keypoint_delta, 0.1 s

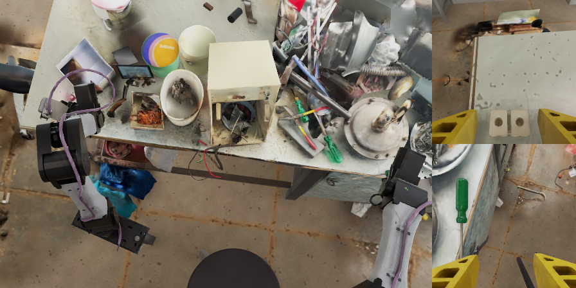R 478 1114 162, 48 88 7, 17 -1 -99, 45. L -487 1253 414, -83 54 16, 20 1 98, 48. Camera 1267, 0 97 26, 100 0 0

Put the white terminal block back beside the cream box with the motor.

R500500500499500504501500495 L500500500494499470506500531
